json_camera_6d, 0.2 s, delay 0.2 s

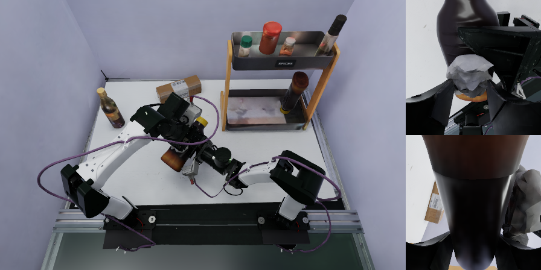R -39 -3 891, -78 -50 38, -25 -31 -92, 55. L -83 25 838, 32 13 94, 76 56 -33, 49. Camera 949, 0 -51 -86
{"right": {"position": [-0.039, -0.003, 0.891], "rotation": [-0.578, 0.808, -0.113, -0.249, -0.307, -0.919], "gripper": 0.055}, "left": {"position": [-0.083, 0.025, 0.838], "rotation": [0.566, -0.820, -0.080, 0.761, 0.557, -0.333], "gripper": 0.049}}

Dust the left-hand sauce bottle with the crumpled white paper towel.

{"right": {"position": [-0.033, -0.012, 0.885], "rotation": [-0.605, 0.789, -0.108, -0.220, -0.295, -0.930], "gripper": 0.015}, "left": {"position": [-0.136, 0.088, 0.826], "rotation": [0.581, -0.813, -0.046, 0.760, 0.562, -0.327], "gripper": 0.006}}
